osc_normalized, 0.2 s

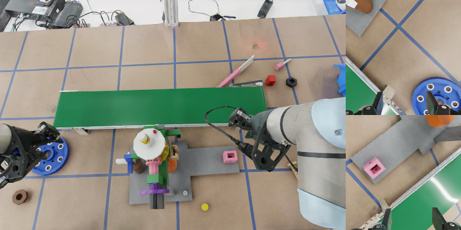R 392 -188 212, 31 24 -92, 49 79 38, 56. L 361 356 192, 16 -13 -98, -67 72 -21, 61. Camera 179 -22 807, 41 3 -91, -2 -100 -5

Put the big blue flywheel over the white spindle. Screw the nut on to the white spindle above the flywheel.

[0.218, -0.234, -0.101, -0.034, 0.082, -0.133, -0.29, 0.054, 0.252, -0.171, 0.057, 0.090, 0.095, -0.38]
